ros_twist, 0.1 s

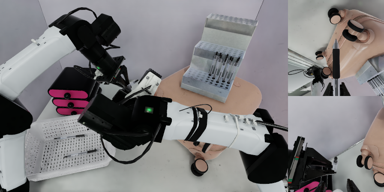R 218 46 362, 99 -2 -11, -8 -82 -56, 27. L 297 78 324, 12 -53 -84, 86 -36 35, 8. Camera -176 8 685, 76 1 -65, 3 -100 2

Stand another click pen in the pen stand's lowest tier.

right_twist: {linear: {x: 0.054, y: 0.008, z: -0.016}, angular: {x: 0.00, y: 0.00, z: 0.00}}
right_gripper: {position: 0.028}
left_twist: {linear: {x: 0.000, y: 0.000, z: 0.000}, angular: {x: 0.00, y: 0.00, z: 0.00}}
left_gripper: {position: 0.000}
